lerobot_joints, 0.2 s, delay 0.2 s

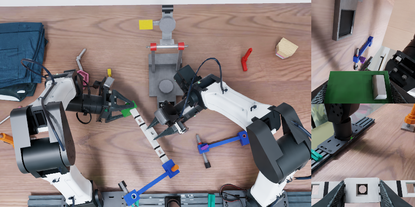R joints 32 110 68 -48 -72 -92, 200 61 135, -50 81 -31, 84 53 4, 34. L joints 8 109 62 -64 65 12, 283 142 107, -1 -92 -40, 20 -39 90, 54. Camera 22 55 891, 33 0 -94, -1 -100 0
{"right_j1.pos": 31.9, "right_j2.pos": 109.8, "right_j3.pos": 68.0, "right_j4.pos": -47.8, "right_j5.pos": -72.1, "right_j6.pos": -92.1, "right_grip.pos": 37, "left_j1.pos": 7.8, "left_j2.pos": 108.8, "left_j3.pos": 61.6, "left_j4.pos": -64.4, "left_j5.pos": 64.8, "left_j6.pos": 11.6, "left_grip.pos": 59}

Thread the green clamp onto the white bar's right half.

{"right_j1.pos": 32.6, "right_j2.pos": 109.4, "right_j3.pos": 67.4, "right_j4.pos": -47.3, "right_j5.pos": -71.2, "right_j6.pos": -88.4, "right_grip.pos": 0, "left_j1.pos": 7.2, "left_j2.pos": 106.5, "left_j3.pos": 60.7, "left_j4.pos": -64.4, "left_j5.pos": 66.9, "left_j6.pos": 12.3, "left_grip.pos": 48}
